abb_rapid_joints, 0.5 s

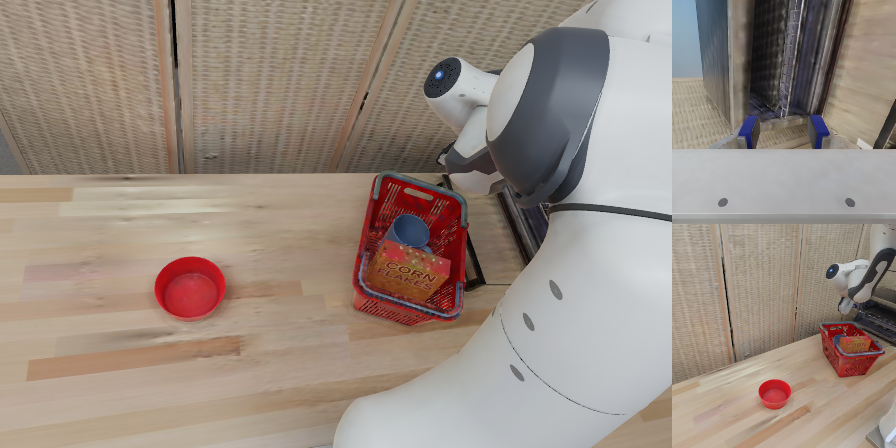R joints -11 16 -16 -124 -79 137 77, 508 -354 229, 4 -81 -58, -11 58 -81, 48. Camera -16 245 806, 51 -29 -81, -17 -96 24
MoveAbsJ [-10.8,15.8,-15.8,-123.8,-79.0,137.3,76.9], vmax, fine, tool0;
g_MoveTo 47.7;

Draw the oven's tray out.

MoveAbsJ [-11.0,26.4,-16.9,-112.4,-79.4,133.7,83.6], vmax, fine, tool0;
g_MoveTo 48.3;
